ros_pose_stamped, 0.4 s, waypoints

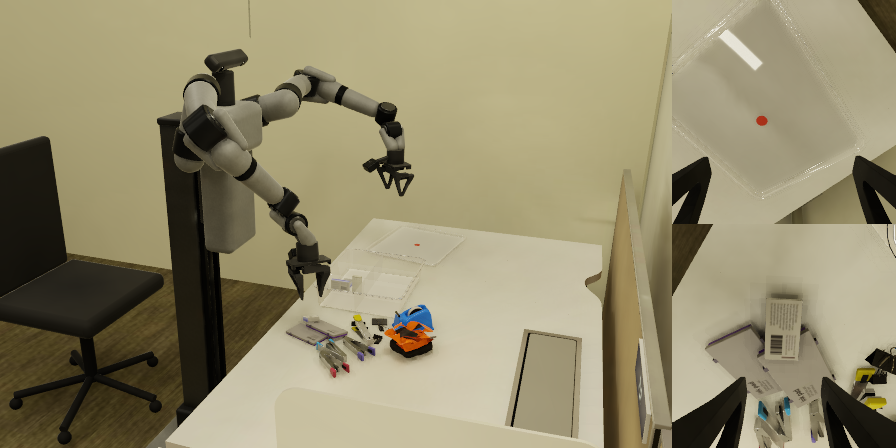R 320 -191 85, 13 -13 -98, 74 68 0, 47. L 362 413 196, 0 0 -100, -71 70 0, 89. Camera 943 -1638 850, -34 88 -34, 93 36 0
right_pose: {position: {x: 0.3202, y: -0.1909, z: 0.0852}, orientation: {x: 0.400, y: 0.912, z: -0.036, w: 0.086}}
right_gripper: {position: 0.0472}
left_pose: {position: {x: 0.3618, y: 0.4131, z: 0.1960}, orientation: {x: -0.388, y: 0.922, z: -0.001, w: 0.002}}
left_gripper: {position: 0.0893}

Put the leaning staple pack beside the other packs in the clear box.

right_pose: {position: {x: 0.3179, y: -0.1890, z: 0.0281}, orientation: {x: 0.419, y: 0.902, z: -0.042, w: 0.093}}
right_gripper: {position: 0.0481}
left_pose: {position: {x: 0.3618, y: 0.4132, z: 0.1960}, orientation: {x: -0.387, y: 0.922, z: -0.001, w: 0.002}}
